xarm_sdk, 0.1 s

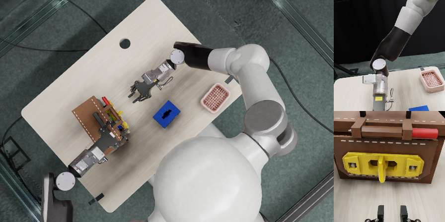R 380 -13 62, 5 96 -28, 100 -5 0, 23. L 302 91 288, 8 -91 -40, -99 -2 -15, 36. Camera 182 -22 1421, 5 -4 -100, -67 -74 0
right.set_servo_cartesian([379.9, -13.0, 62.5, 179.1, -73.8, 87.9])
right.set_gripper_position(277)
left.set_servo_cartesian([301.6, 90.7, 288.1, -159.7, -64.7, -107.5])
left.set_gripper_position(446)

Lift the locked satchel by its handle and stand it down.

right.set_servo_cartesian([379.9, -13.2, 62.2, 179.1, -73.8, 88.0])
right.set_gripper_position(280)
left.set_servo_cartesian([313.3, 93.5, 295.0, -154.0, -58.2, -119.0])
left.set_gripper_position(440)
